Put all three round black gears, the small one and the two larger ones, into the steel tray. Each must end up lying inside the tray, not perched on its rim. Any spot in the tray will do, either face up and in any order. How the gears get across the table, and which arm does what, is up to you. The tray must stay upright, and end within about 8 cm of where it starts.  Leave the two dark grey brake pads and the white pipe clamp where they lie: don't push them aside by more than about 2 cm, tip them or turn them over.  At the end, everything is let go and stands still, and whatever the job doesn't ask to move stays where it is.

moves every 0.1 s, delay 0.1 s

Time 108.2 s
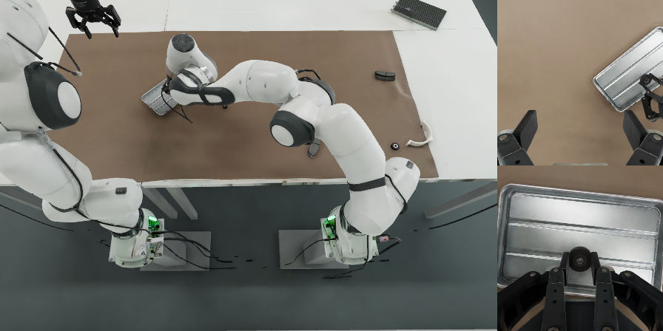C564 R419727453466591525561501579030e535649367 L375666458498600499599503510088e388601340

R497510512503501501490
R497510512503501502490
R497510512503501502490
R497510512503501502490
R498509511
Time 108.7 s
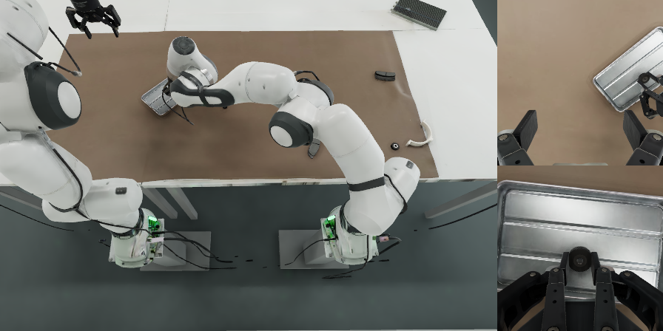C564 R418730453466591525561501579030e535651368 L375666458498600499599503510088e388601340

R498508511
R498506511
R499505511
R499504511
R498504510
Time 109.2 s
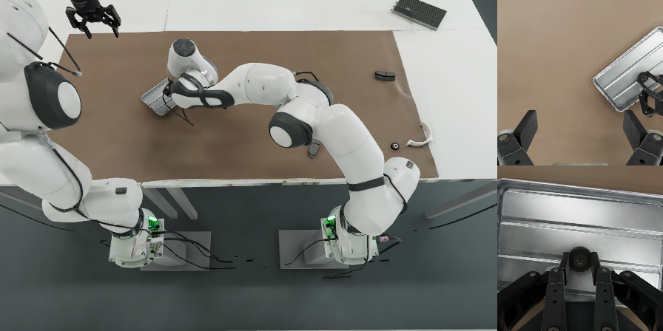C564 R418731453466591525561501579030e534652368 L375666458498600499599503510088e388601340

R498504510
R498504509
R498503507
R499502505
R500502504
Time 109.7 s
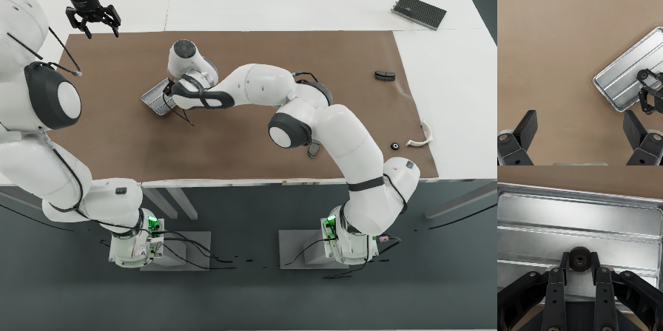C564 R418732455465590527561500579030e534653368 L375666458498600499599503510088e388601340

R501502502
R501502501
R502502500
R502502500
R502502500
R502500499499500499514
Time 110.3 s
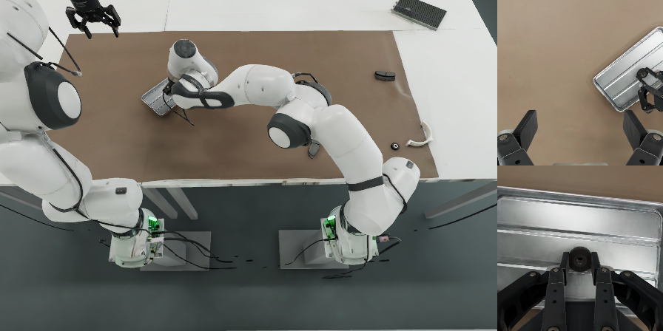C564 R418732456465589528562500579030e534654368 L375666458498600499599503510088e388601340

R502497499499500499513
R501495499499500499513
R501493499499500499507
R499481498
R499471497
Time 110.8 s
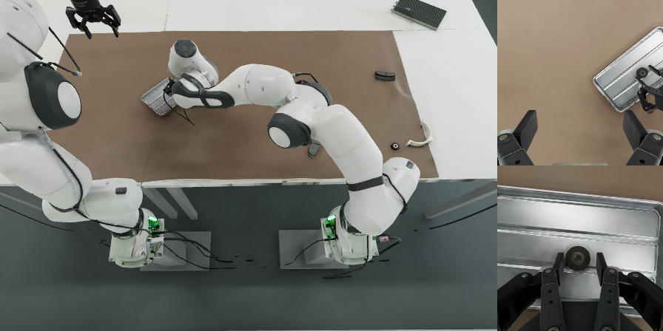C564 R418732457466590528562500578043e534654369 L375666458498600499599503510088e388601340

R509470486496499496500
R521473473493498492500
R529476463491497489500
R535480456489496487500
R537485454489495487500
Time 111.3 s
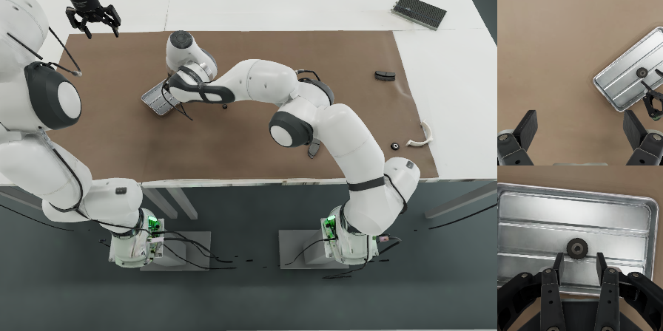C564 R421726454471593524562499578043e535650368 L375666458498600499599503510088e388601340

R533489460491495490500
R530491463492495491500
R528493466493495493500
R526494468493495493500
R520492473494496495500
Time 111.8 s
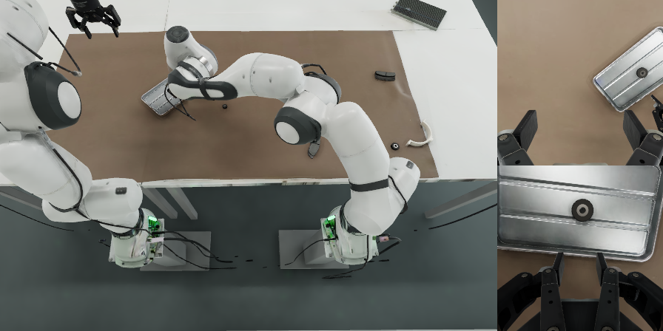C564 R430725446482597516561498579043e537643365 L375666458498600499599503510088e388601340

R519492474494496496500
R517491476495496496500
R517492475495496497500
R515491477495496497500
R515492477495496497500
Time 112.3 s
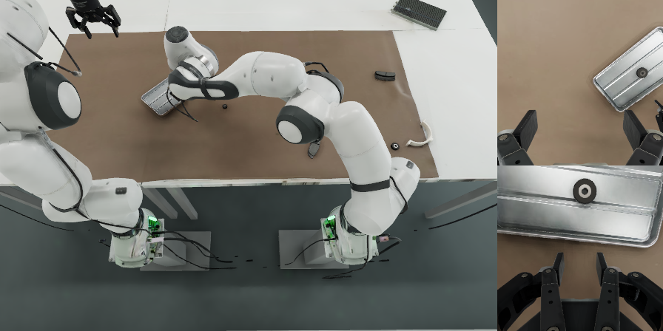C564 R433725442486598513560498580043e538640365 L375666458498600499599503510088e388601340

R516492477495496497500
R514491478495496498500
R513492479496496499500
R512492480496496499500
R511492481496496499500
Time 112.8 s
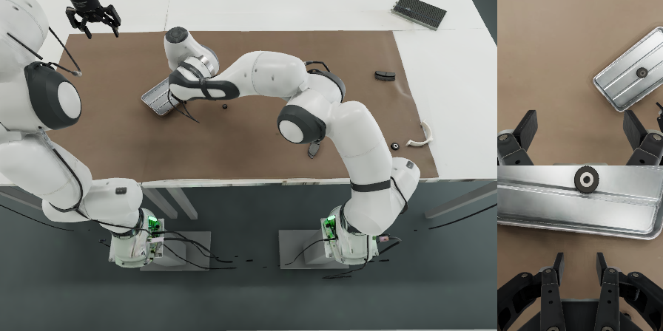C564 R435726440489599511560498580043e539639364 L375666458498600499599503510088e388601340

R510491482497496500500
R509490483497496500500
R509490483497496500500
R508490484497496500500
R508491485497497500500
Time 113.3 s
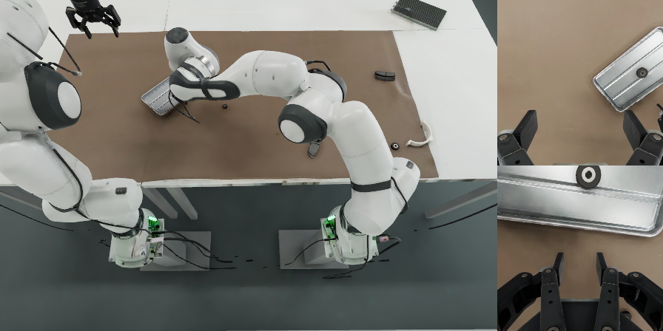C564 R436725439489599511559498581043e540637363 L375666458498600499599503510088e388601340

R507496487497498500500
R506501489497499500500
R505506492
R502507496
R499505500
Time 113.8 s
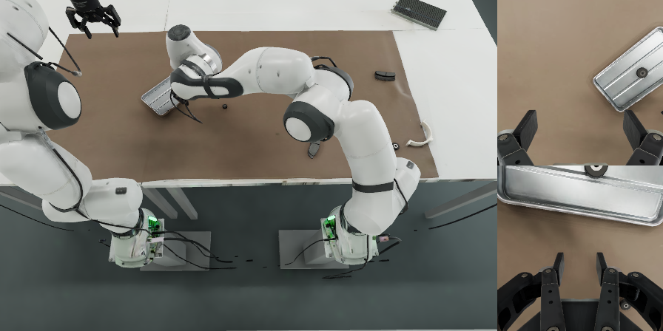C564 R438723435489599508557499582043e542633362 L375666458498600499599503510088e388601340

R497502502
R496500503
R496500503
R497500503
R497501503
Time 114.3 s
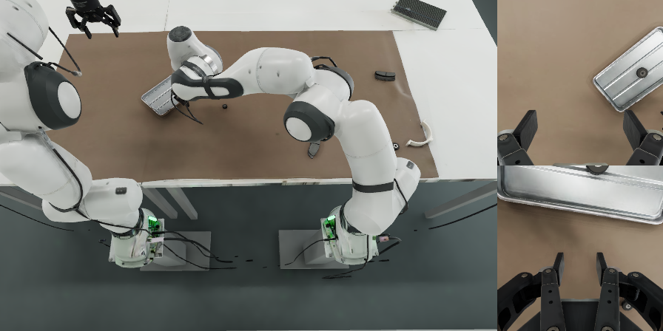C564 R439723435489599508557500582043e542633362 L375666458498600499599503510088e388601340

R498501502
R498501502
R498501502
R498501502
R498501502
R498501502
R498501502
R498501502
R498501502
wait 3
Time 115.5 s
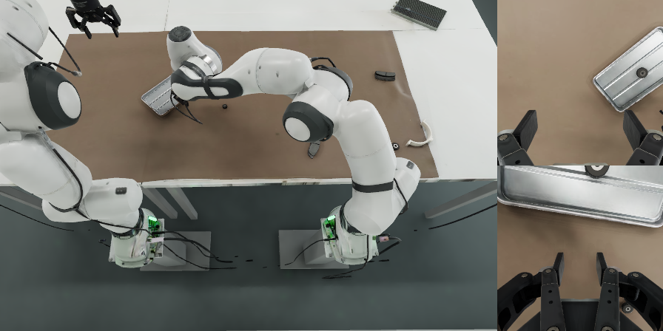C564 R438724436488599508557500582043e542634363 L375666458498600499599503510088e388601340

hold
R511499499
R521499500
R535499500
R548499499
R558497496
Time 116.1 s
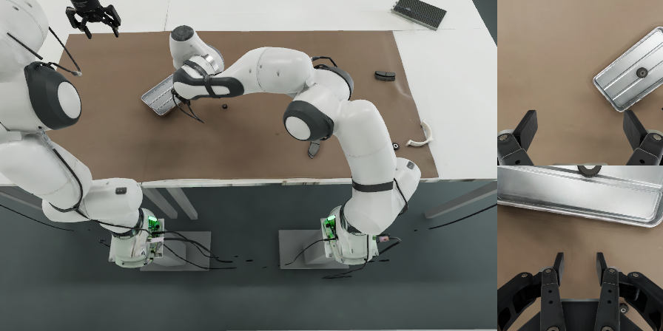C564 R440725438488599508557500582043e543633363 L375666458498600499599503510088e388601340

R564495492
R566495489
R566495487
R561504486
R554511486
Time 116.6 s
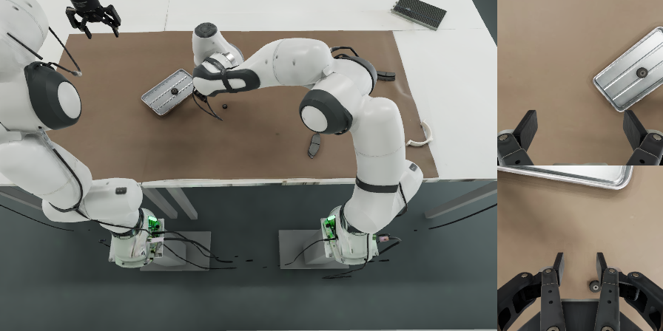C564 R458725441488599508557500582043e552624362 L375666458498600499599503510088e388601340

R546516486
R538516486
R528510486
R520508487
R515506487
